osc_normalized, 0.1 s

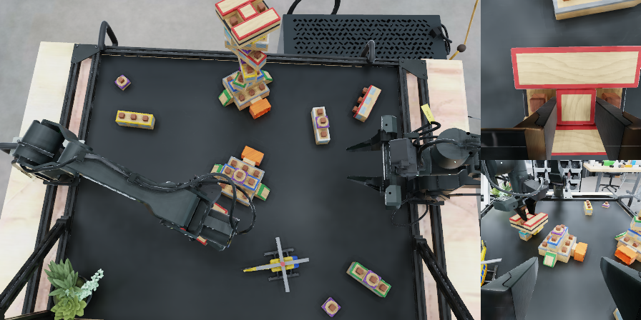R 2 -235 201, 1 94 -33, 100 -1 0, 57. L -111 93 72, 9 -5 -99, -52 -86 0, 31. Camera -223 -13 959, 28 2 -96, 5 -100 0

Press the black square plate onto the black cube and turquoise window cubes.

[0.000, 0.000, 0.000, 0.000, 0.000, 0.000, -0.45, 0.001, 0.001, -0.005, 0.000, 0.000, 0.000, 1.00]
